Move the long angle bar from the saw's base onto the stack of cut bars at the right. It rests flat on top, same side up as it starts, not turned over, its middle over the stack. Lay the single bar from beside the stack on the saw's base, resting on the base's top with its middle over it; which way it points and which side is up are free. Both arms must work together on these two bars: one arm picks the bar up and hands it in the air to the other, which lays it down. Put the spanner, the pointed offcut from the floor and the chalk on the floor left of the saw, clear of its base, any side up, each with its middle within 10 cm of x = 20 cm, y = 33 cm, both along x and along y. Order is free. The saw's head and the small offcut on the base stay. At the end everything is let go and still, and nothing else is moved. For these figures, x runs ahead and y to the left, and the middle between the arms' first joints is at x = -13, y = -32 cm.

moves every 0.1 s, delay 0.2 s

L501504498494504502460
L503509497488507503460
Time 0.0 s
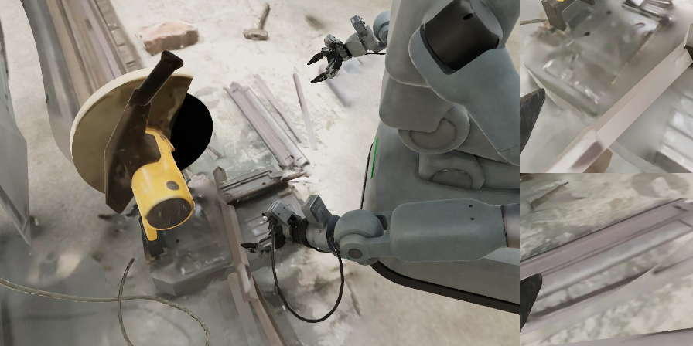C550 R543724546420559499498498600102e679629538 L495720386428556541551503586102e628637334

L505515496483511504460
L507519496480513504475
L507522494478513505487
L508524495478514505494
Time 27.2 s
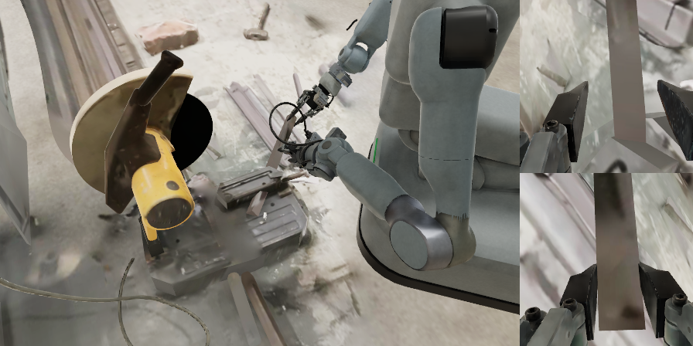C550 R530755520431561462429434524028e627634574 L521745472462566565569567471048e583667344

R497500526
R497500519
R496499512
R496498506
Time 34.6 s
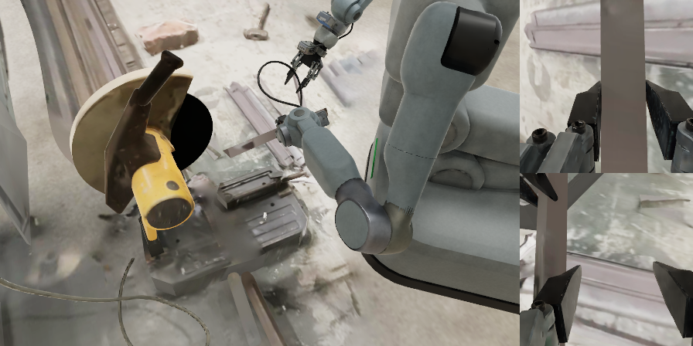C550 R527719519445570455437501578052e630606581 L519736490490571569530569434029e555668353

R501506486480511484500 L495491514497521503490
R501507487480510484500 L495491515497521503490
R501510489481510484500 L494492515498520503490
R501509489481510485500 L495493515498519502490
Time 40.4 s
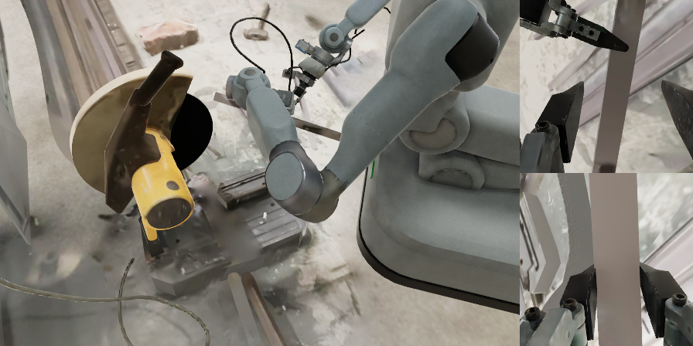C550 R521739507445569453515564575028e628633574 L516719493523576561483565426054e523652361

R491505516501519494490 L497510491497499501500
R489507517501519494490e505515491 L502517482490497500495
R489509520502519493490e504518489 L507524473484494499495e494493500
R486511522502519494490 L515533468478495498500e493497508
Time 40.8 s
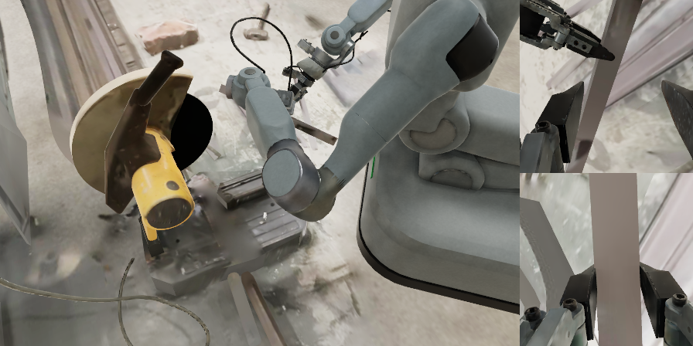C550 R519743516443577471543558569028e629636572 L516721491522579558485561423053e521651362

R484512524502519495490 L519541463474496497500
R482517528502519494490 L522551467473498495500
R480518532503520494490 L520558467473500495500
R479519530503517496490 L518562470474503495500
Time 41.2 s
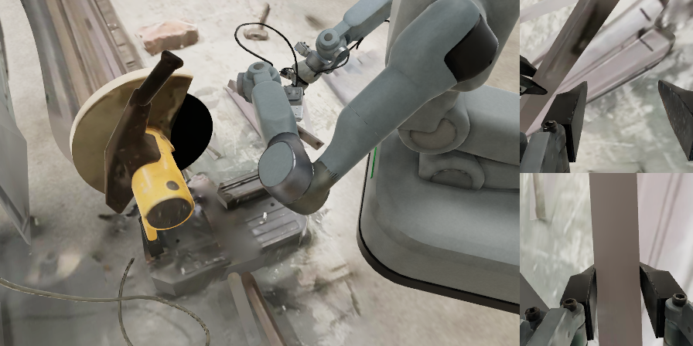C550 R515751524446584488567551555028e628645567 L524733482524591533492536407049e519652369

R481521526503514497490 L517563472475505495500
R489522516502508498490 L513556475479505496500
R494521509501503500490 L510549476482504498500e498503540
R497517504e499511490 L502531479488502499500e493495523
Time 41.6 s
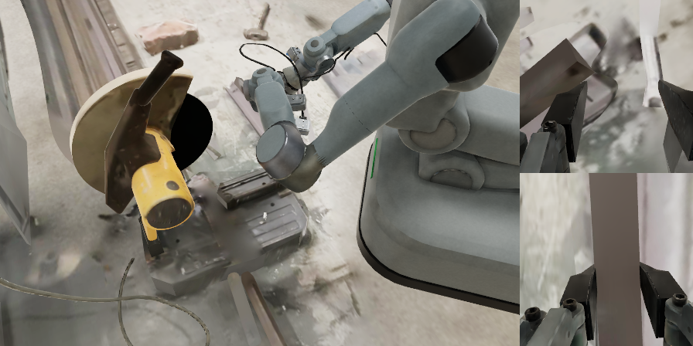C550 R510760533450587501579545542028e624654561 L533754476532595504486509401049e518656385

R498513502e500509491 L495515484493500501500
R498509503 L491507485496499502500
R498509504 L495506487497500501500
R499504503501500501517 L496506487497500501500e491490501
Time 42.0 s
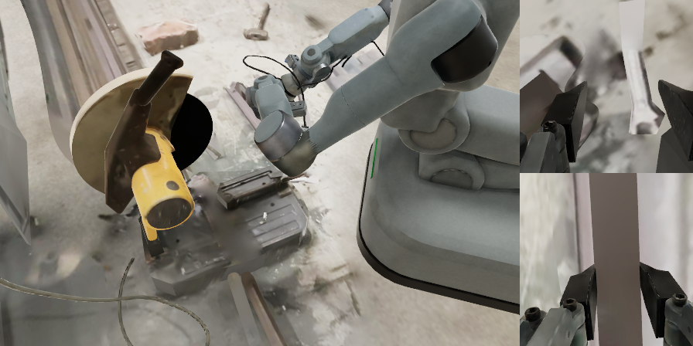C550 R509766533450587501579545542028e623657558 L534760474534594496485502401049e517656394

R499499502500500500517 L495506487497500501500e489488502
R500496501500500500515 L492505486496500502500
R503498502501500500505 L495505488496500502500
R505495501 L496505488497500501500
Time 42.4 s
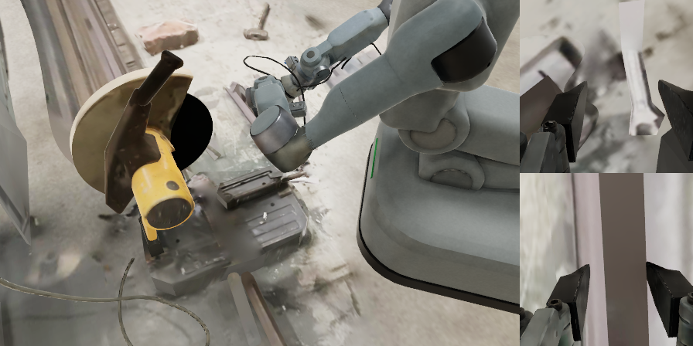C550 R509767534450586501579546541043e623658558 L534760474534594497485502401049e515654394

R509496502 L496505487497500501500
R514486503 L495505487497500501500e494492501
R519478502 L495505488497500501500e493491502
R519475501 L494506488496500502500
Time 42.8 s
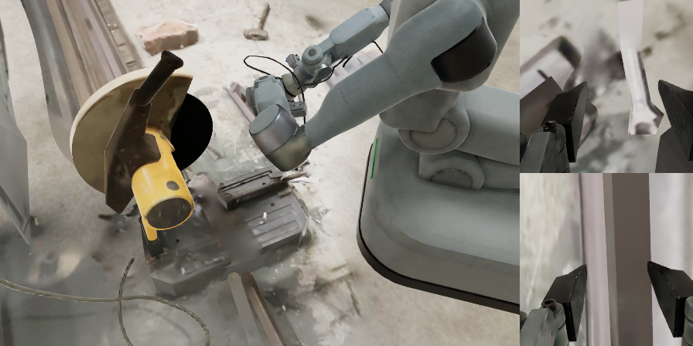C550 R510763534449586501578546541044e625655559 L535760474534594497485502401049e514653395

R518478499 L495506488497500501500
R512488500 L496505488497500501500
R507497501 L495505487497499501500
R505502502 L495505487497499501500
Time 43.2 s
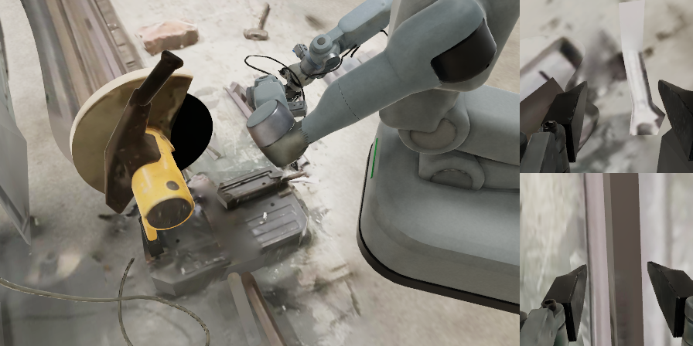C550 R515754533448586501578546542044e629650563 L535760474534594496484502401049e513651395

R505503503 L495505487497500501500
R505503503 L495505488497500501500
R504503503 L495505489497500501500
R503502502 L495505488497500501500
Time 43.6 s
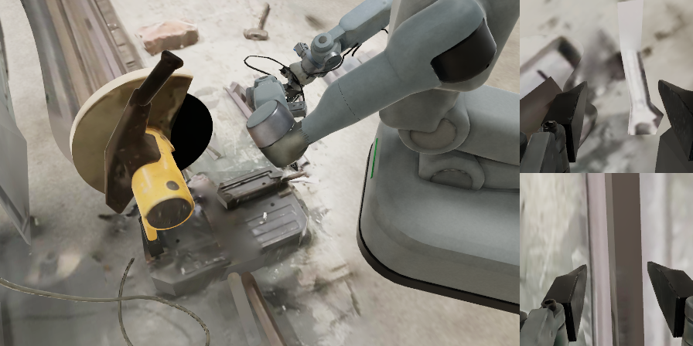C550 R515754533449586501578546542044e630649564 L534760474534594496484502401049e513651395

R502501501 L495505488497499501500
R502501501 L495505488497499501500
R502501501 L495505488497500501500
R501501501 L496505488497500501500
R501501501 L495505488497500501500
L495505488497499501500
L495505488497499501500
L497515484496500502500
L499524481495501502500
L503534477494501501500
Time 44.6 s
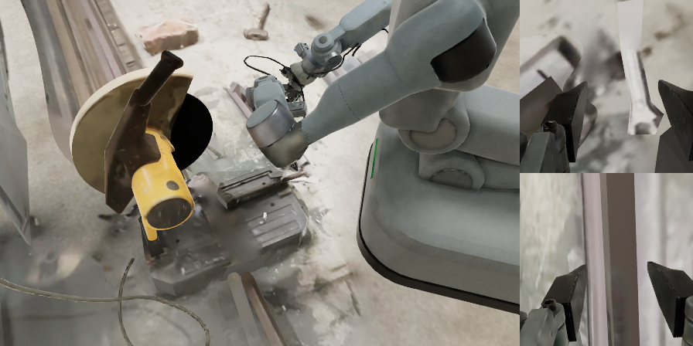C550 R516754534449586502579546542044e630649564 L534761474533594496485502401049e513651395

L504538477494501501500
L503534478495500502500
L503528482496499501500
L500518485497499501460
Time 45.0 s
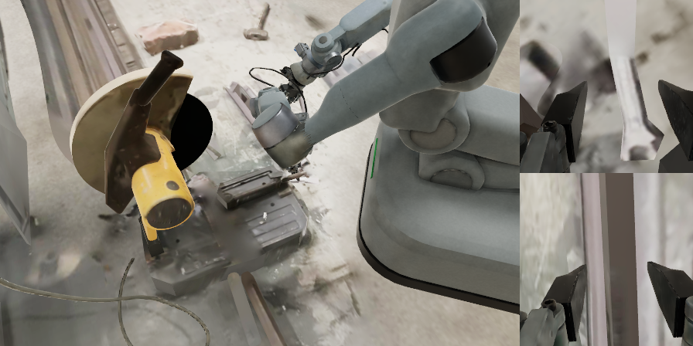C550 R516754534449586502579546542044e630649564 L537773470532594493483499401049e516655398

L497511486497500501460
L495506487497500501461
L495506487497500501468
L495504487497500501468
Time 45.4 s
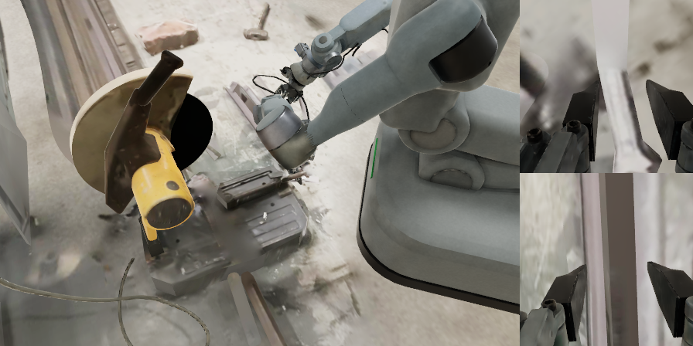C550 R516754534449586502579546542044e630649564 L538776470533594493483499401033e517657399

L495502488497500501468
L495489490497500501490
L494476491497500502490
L493473495497500502490e493493489
L495476495e494493492
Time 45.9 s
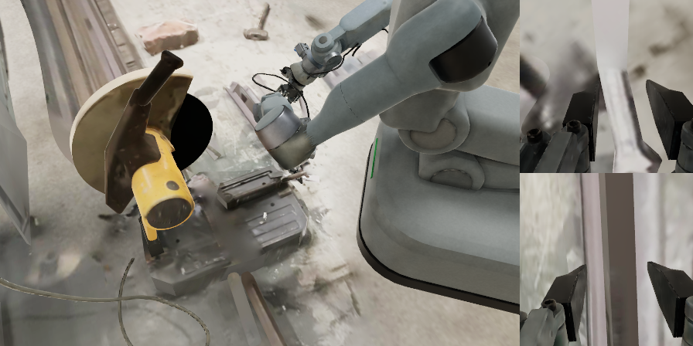C550 R516754534449586502579546542044e630649564 L538771470532594492483498401033e516655398

L497489493
L494499490
L495504488
L495504488
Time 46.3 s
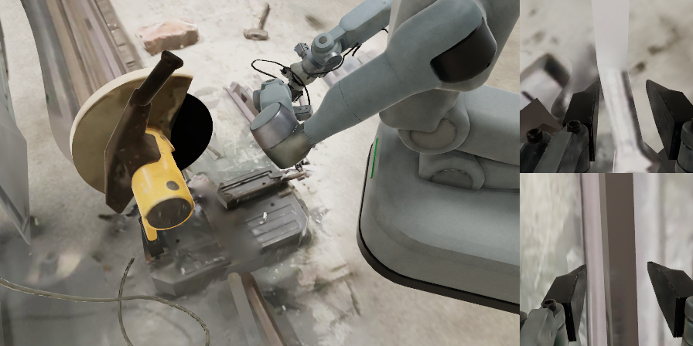C550 R516754534449586502579546542044e630649564 L538764472532594493483498401033e514653396

L495504488
L495504488
L495504488
L496504491
L497503494
L499501496
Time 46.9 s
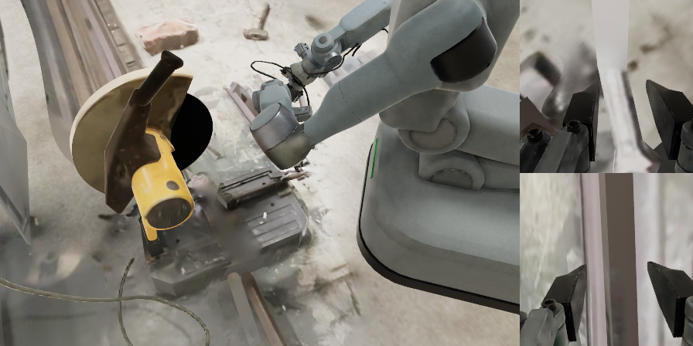C550 R516754534449586502579546542044e630649564 L537764470532594491483496401033e514653396

L499501497
L499501497
L500501498
L500501498
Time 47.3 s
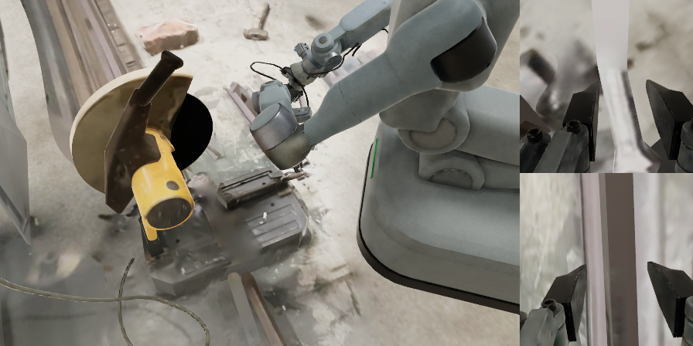C550 R516754534449586502579546542044e628650563 L537764469531594491483496401033e514653395

L499501498
L499501498
L500501498
L500501498
L500501498
L500501498
R488502491501499496507 L500488500
R477504482502498493507 L500475503
R458502469503497493505 L496464502501497500490
R453504466504497491500 L494460496502494501490
R447503461505496491500 L488466477501489502490e485473460
R445504463508496492500 L487471466502485503490e488470448
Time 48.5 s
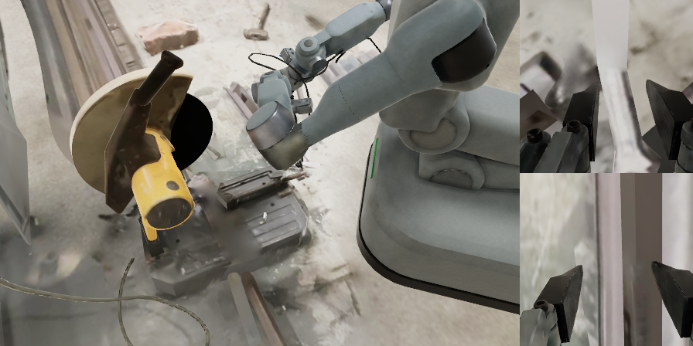C550 R507757526460591504582534546050e616659557 L536755468531594491487495401033e512649391

R446506463510495494500e432522453 L481480450501480504490
R448507463510493494500e434515450 L484483445502478503490
R451508465512493495500 L483486443502476503490
R450507468514494497500 L483488444502476503490
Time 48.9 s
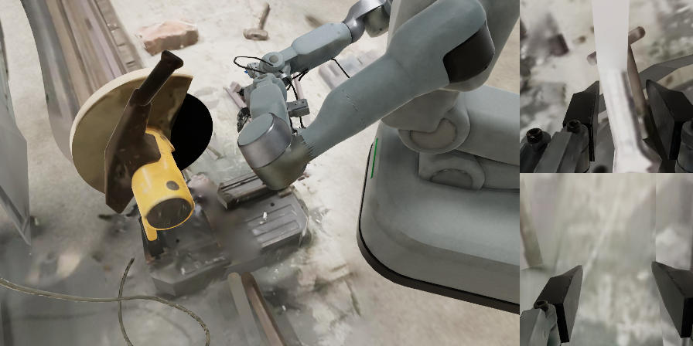C550 R487759511469594513581519555050e590669541 L529745452528596500512496401033e510639369

R459507471512494498500 L483491443503475502490
R466506478511495498500 L482493443503474502490
R482505491507498499500 L481496440503474501490
R493501496 L481498442503474501490
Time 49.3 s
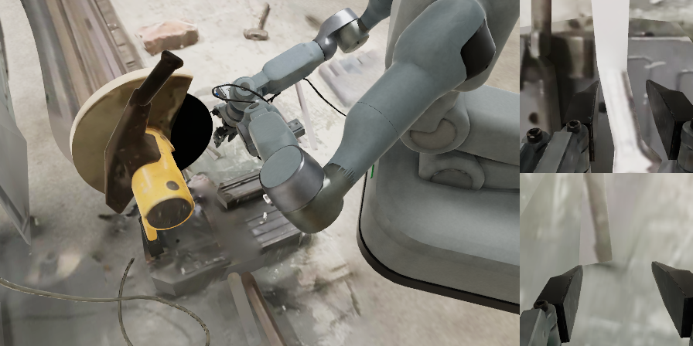C550 R467762498472592528576504565050e567669522 L520741426521597513551501414033e524628339

R500501503e493493507 L479502439502473501490e543474461
Re492492508 L479504440502473500490e540476469
R497498502 L478507438502472500490
R498499500 L477509437502472500490
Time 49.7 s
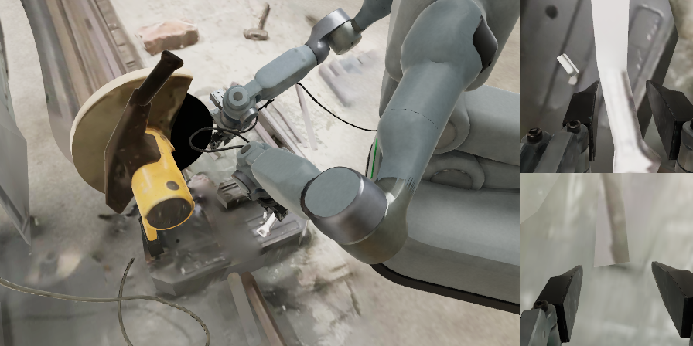C550 R466763497473592529576502565050e562667518 L513741406515596523576504435033e538618323

L478512436502472499490
L477514436501471499490
Re494494505 L477517436501471499490
Re493493506 L478519436501472499490
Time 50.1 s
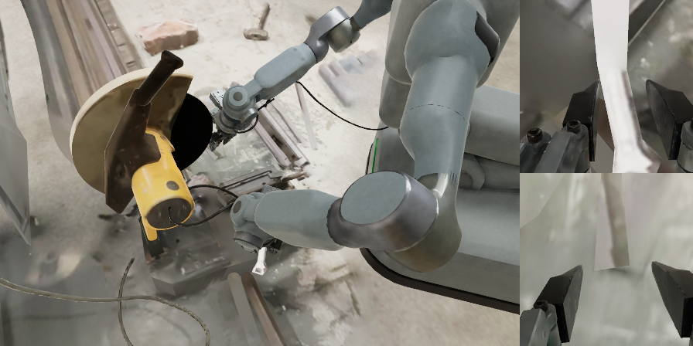C550 R466763497472591530576502565050e561666520 L503745380503595532597505476033e548609315

R498498502 L479522434500472498490
L479523434500471497490
L479525436500471497490
L480527437499472497490
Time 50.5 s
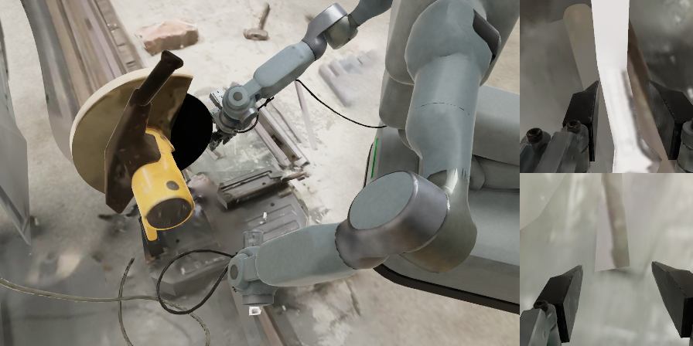C550 R466763497472591530576502565050e559665521 L494752357492593535599502517033e550609315

L481528438499473497490e500526505
Re494494505 L481527440499473497490e501531507
Re493493505 L483523447499476497490
R498498501 L485519454499480497490
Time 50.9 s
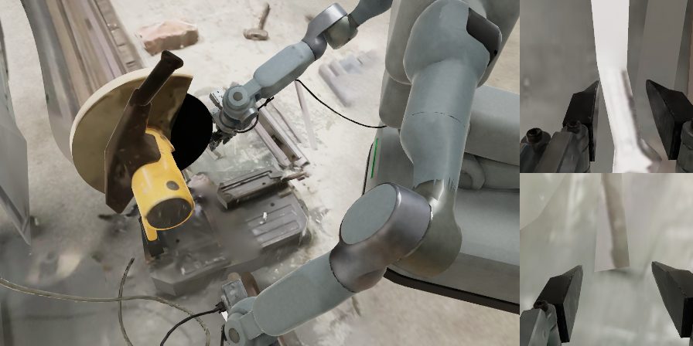C550 R466763497472592529576503564050e559664521 L486763335484594531584497554033e549617317

L490510473499489499490
L496503487499496500490
L498499497
hold
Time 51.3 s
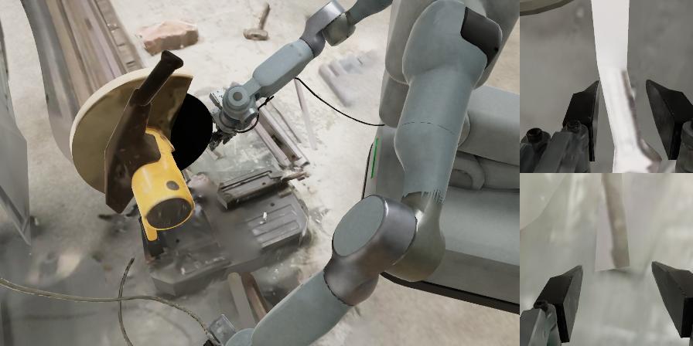C550 R466762497472591530576502565050e558663522 L483768324482594527574495567033e548624319

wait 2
R496508503500499499500 L500507504499500502490
R493517506500498499500 L501515507499500503490
R491525510 L505519511500501502490
R491529511501498499500 L504519506
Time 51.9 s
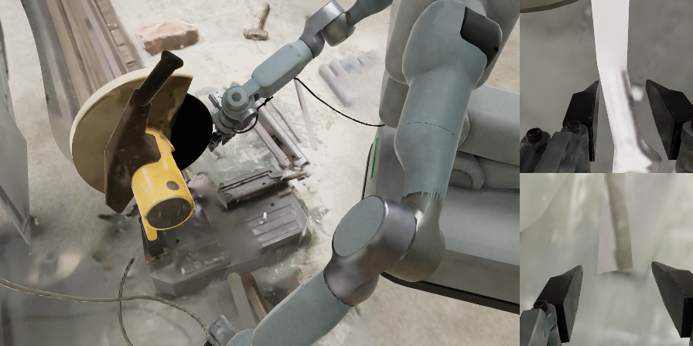C550 R464764497472591529575503566050e557663521 L482769324480594526573497568033e548625320

R493525511 L502510498499500501515
R496520510 L502502497499500501515
R498511506500500499460 L502494496499500500514
R500505502500500499460 L503491497500500500505
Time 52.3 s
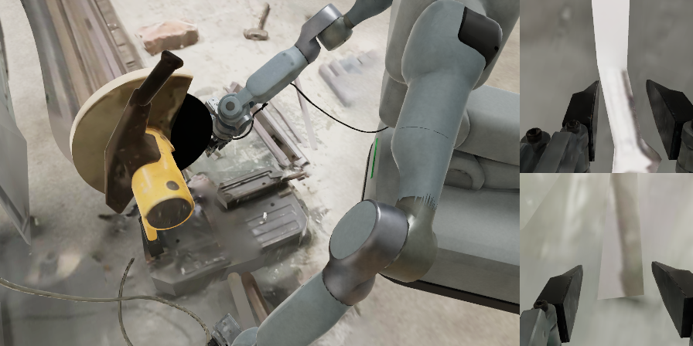C550 R461775501471591528574502567050e554662515 L483775326478594526574499567042e548628321

R501502500500500500460 L504478496
R502502499500500500471 L506466495
R502500499500500500471 L504466495
R502498499500500499471e497497505 L504472500
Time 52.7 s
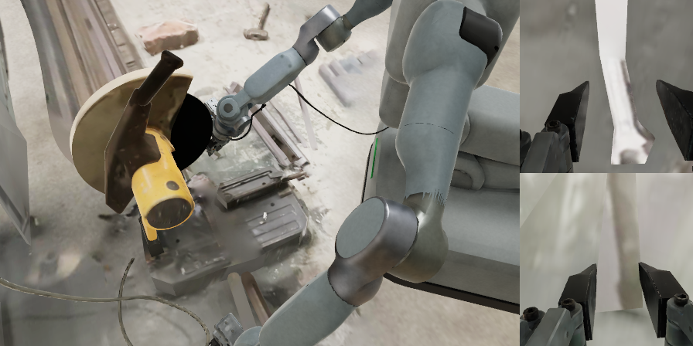C550 R460775502471591529574502567030e553662514 L484766324478594525574499568047e550622318

R502485500e499495514 L504486503
R500472501 L502495501
R497469499 L501501502
R496471495
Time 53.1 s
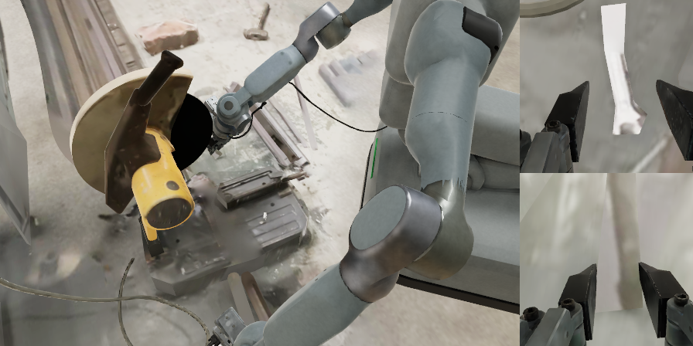C550 R462771503473592530574500567030e553661518 L485759323478594526574499567047e552613315

R497483497
R498493498
hold
hold
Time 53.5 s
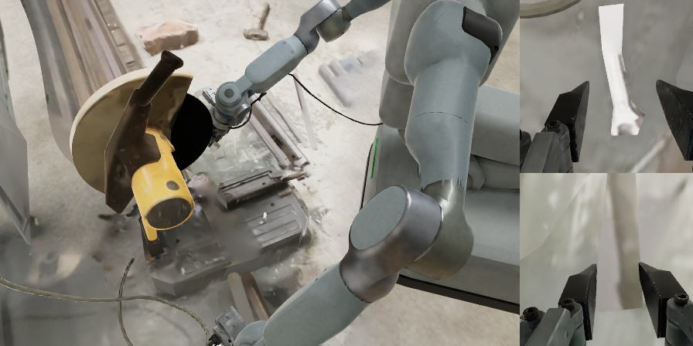C550 R461763501472592529574501568030e554660523 L485759324478594526574499567047e552613315

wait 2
R504495492500493502490 L502494506500501501509
R508490484501485503490 L503488513500503502509
R514486473502477503490 L506480521500505504506
R516482465502473504490 L508476528500507505500
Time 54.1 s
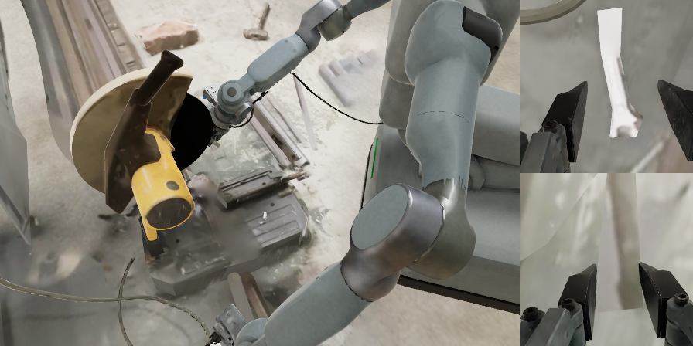C550 R462761500468591527568502574030e556660527 L485757326477594526575500566054e552610314

R517481463502471504490 L511474534501508505500
R519481463502471504490 L511473537502508505500
R518481463503471505490 L512474538501509505500
R518481464504471505490 L512475538501510506500
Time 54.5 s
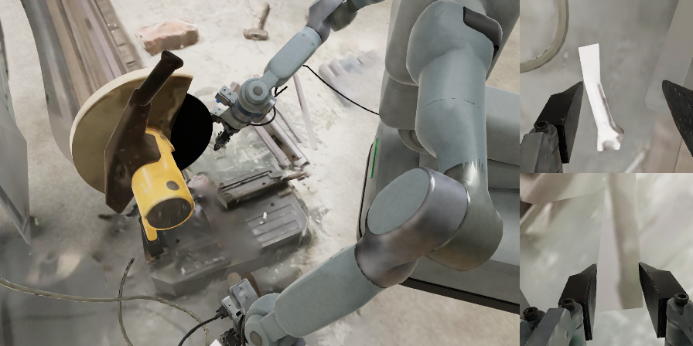C550 R468754487454588515535502594030e561658537 L487747337471592528581507559055e555600312

R519483464504471504490e507493517 L512476541502511505500
R519483465504471505490e506493515 L512477540502512505500
R521485465505472504490 L509478541502513506500
R522487466506472504490 L508480541502513506500
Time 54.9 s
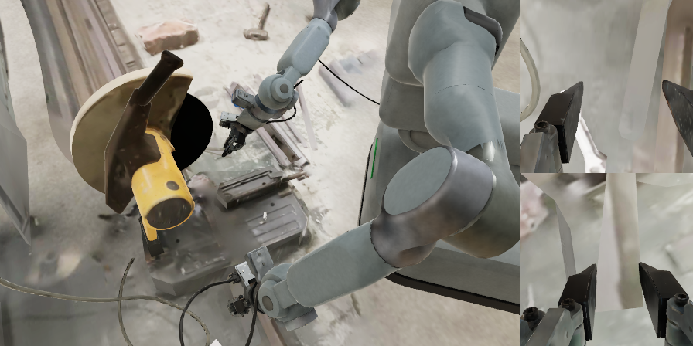C550 R474747474444583500495497600030e563653545 L491737351469589534588513546055e557592311

R519486466506472505490 L508482542503513506500
R521489468507472504490 L507483543503514506500
R521490467507471504490 L507485543503515505500
R520490468507472504490 L506486544503515506500
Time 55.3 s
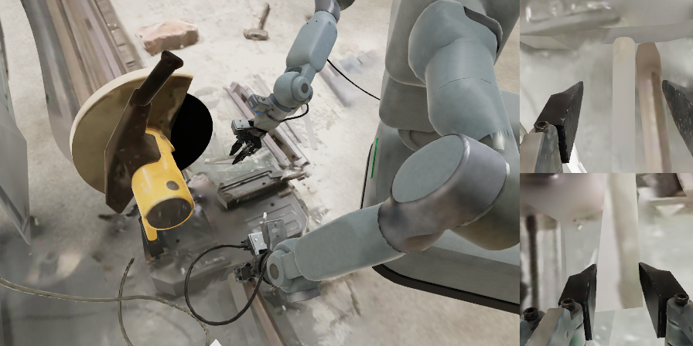C550 R482742460443580484457487589030e560648549 L495731368469585542594520528055e558589311

R521491470508472504490 L506489544503516506500
R521492468508472504490e469470492 L507491546504517505500
R521493468509472503490e464467486 L506493545505518505500
R520493469510472503490 L506495544505518505500
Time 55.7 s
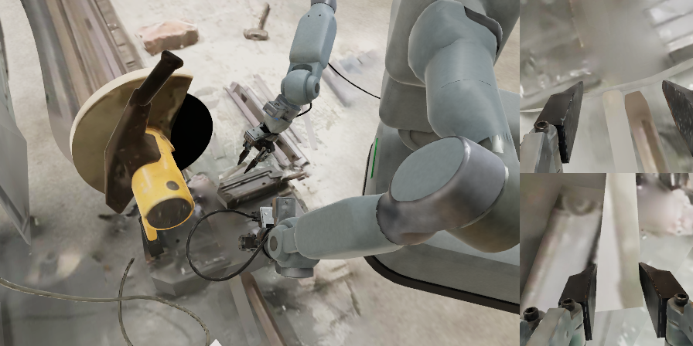C550 R490738447447580470427476564030e552639548 L497726385473581552596527507055e558592311

R520495470510473502490 L505498540504517505500
R521497471509473502490 L503499538504516505500
R516497476508477502490e471470473 L502500530503512504500
R513498481507481502490e474472473 L501500522503509503500
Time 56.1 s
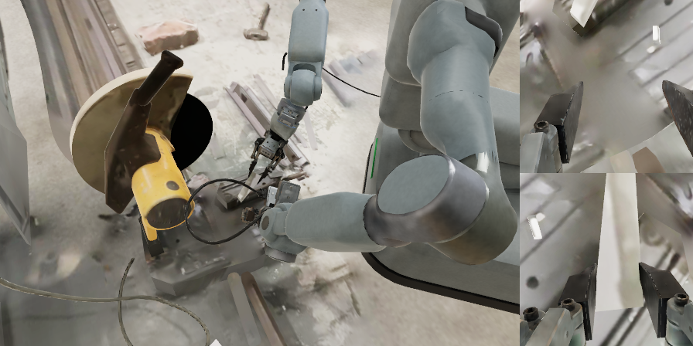C550 R498736435457582463411468533030e541629542 L500725400481576562593533487055e556598312

R506499490504490502490 L501500511501505501500
R500501499502497501490 L499500502
R499501502
hold
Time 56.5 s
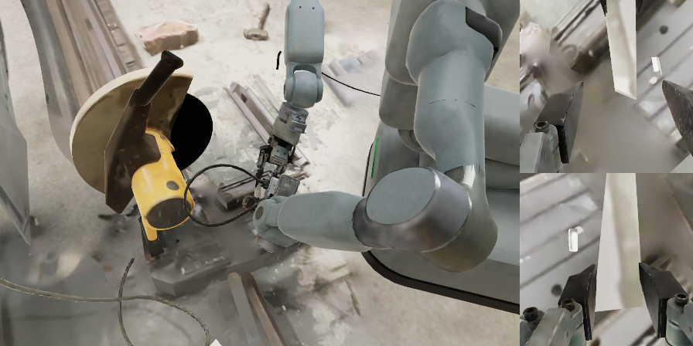C550 R503735429463584460407464511030e533621535 L501725408486574566590537478055e554604313

hold
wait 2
L499507505
L499514510
L499521516
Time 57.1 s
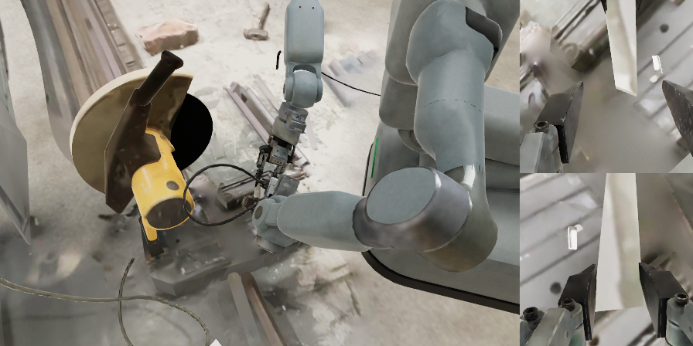C550 R502735429463584460407464511030e533621534 L501726408486574566590537478055e553606313

L498524517
L499521515
L498516511
L498510505500500500475
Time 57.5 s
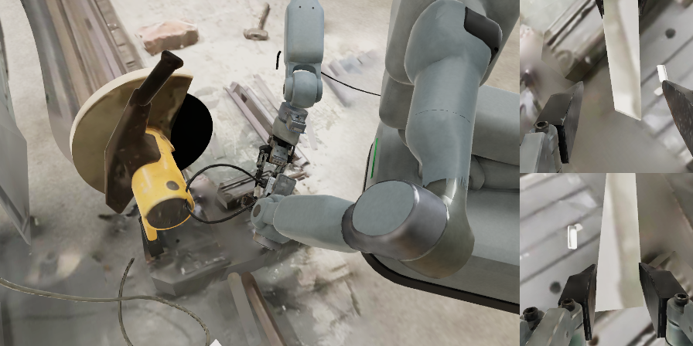C550 R502735429463584460407464511030e533621534 L500734415486574566590537478055e551613315

L499505502500501500475
L500503500500500500470
L501502501500500500483
L501502501500500500473
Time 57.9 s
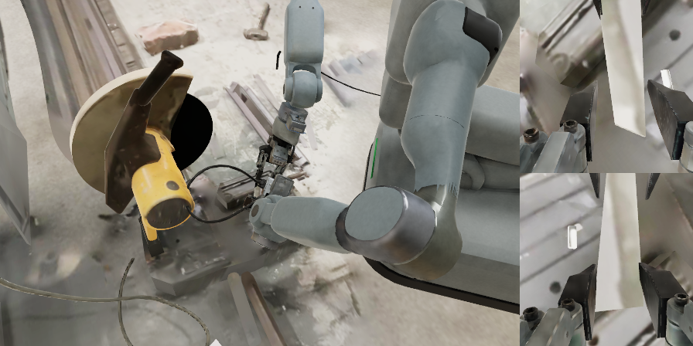C550 R502735429463584460407464511030e533621534 L499736417486574566590537478028e550617316

L500501501500500500478
L500501501500500500479
L500501501500500500479
hold
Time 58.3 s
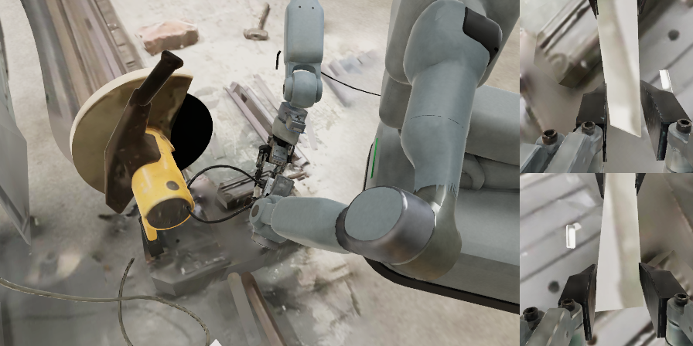C550 R502735429463584461407464510030e533621534 L500736417486574566590537478022e550617316

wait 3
R501499499500500500526
R501498500500500500526
R504493503500500500523
R504487507500501500508
R507479517499504500500e503482516 L501500483501493497490
R511474524499506500500e506478522 L502501466502486493490
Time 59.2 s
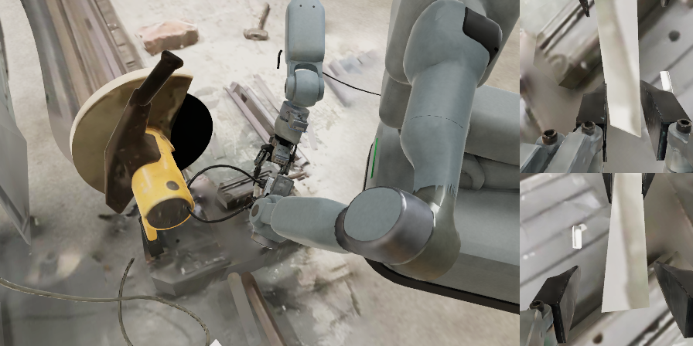C550 R504733430464584460407465510054e534619537 L500736417486574566590537478022e550616316

R515482534498513498492 L505504447502481490490
R516491539497519497492 L505505440502478489490
R518502543496524496493e528513533 L505507433502476489490
R518507544494528496500e529515529 L505508433502476489490
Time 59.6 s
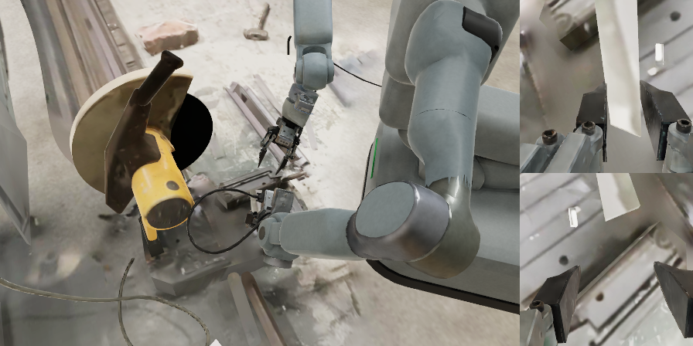C550 R508726443458584465410467528049e540617547 L499736400478573565597526504022e553609314

R518511547494529495500 L505512431501476490490
R519513548495529494500 L502513432501476491490
R517512547495529495500 L502516432500477492490
R516512546495529496500 L501517432500478493490
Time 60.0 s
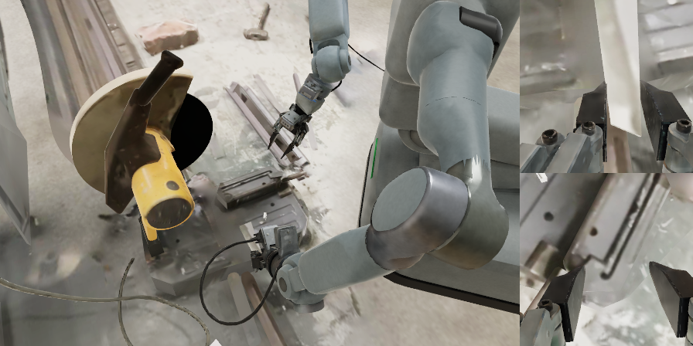C550 R514729459451584475425474561047e551622558 L500739378468574559593513535022e555601312

R517513547495529496500 L501518433500479495490
R516513547494529495500 L500520433500480496490
R516513547495530495500 L500523435500480496490
R515513548495530496500e543512515 L498524434500480497490
